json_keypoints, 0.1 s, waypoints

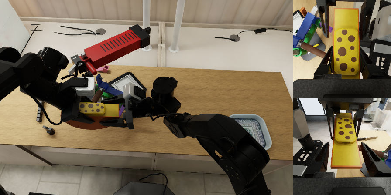R 300 138 261, -16 99 -4, 99 16 -4, 65. L 292 175 263, 3 -54 -84, -98 -17 7, 46. Camera 40 -6 774, 53 4 -85, 7 -100 0
{"right": {"points": [319.3, 19.5, 265.5, 257.9, 130.9, 262.5, 341.4, 144.7, 259.3]}, "left": {"points": [287.6, 239.8, 363.7, 259.3, 169.2, 265.2, 324.2, 180.4, 260.6]}}

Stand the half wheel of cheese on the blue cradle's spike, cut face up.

{"right": {"points": [316.1, 26.4, 265.9, 254.3, 137.5, 262.9, 337.4, 151.6, 259.7]}, "left": {"points": [287.4, 239.7, 363.7, 264.0, 169.9, 264.9, 318.5, 179.5, 260.8]}}
